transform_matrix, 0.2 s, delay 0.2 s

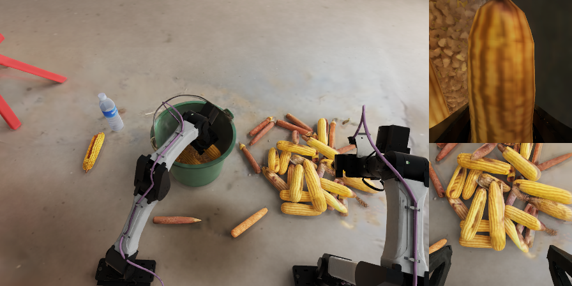R 284 -380 308, 49 2 -87, 3 -100 -1, 90. L 476 81 97, 21 -14 -97, 66 -71 24, 48. Camera -114 30 1004, 56 2 -83, 3 -100 0
right matrix: 0.869 0.025 0.494 0.284 0.016 -1.000 0.022 -0.380 0.495 -0.011 -0.869 0.308; gripper: 0.090
left matrix: 0.721 0.661 0.208 0.476 0.690 -0.711 -0.136 0.081 0.058 0.241 -0.969 0.097; gripper: 0.048

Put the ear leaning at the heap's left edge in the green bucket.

left matrix: 0.703 0.701 0.116 0.469 0.711 -0.694 -0.113 0.086 0.001 0.162 -0.987 0.051; gripper: 0.044
